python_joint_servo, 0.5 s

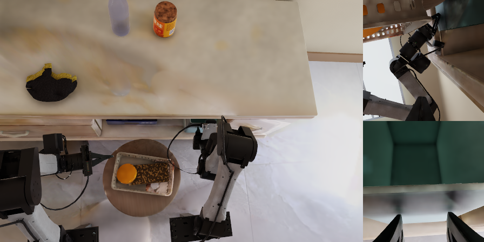R joints -16 144 29 75 -8 -9, 365 -298 128, 78 -7 -63, -7 -100 3, 40. L joints 5 121 36 3 77 -88, 263 78 250, 11 -97 -23, 98 7 16, 0. Camera 129 -26 1211, 25 -16 -96, -9 -99 14
right.servo_j([-0.271, 2.510, 0.512, 1.314, -0.138, -0.154])
right.gripper.move(0.040)
left.servo_j([0.081, 2.105, 0.622, 0.045, 1.342, -1.544])
left.gripper.move(0.000)

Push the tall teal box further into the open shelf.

right.servo_j([-0.254, 2.546, 0.595, 1.367, -0.160, -0.112])
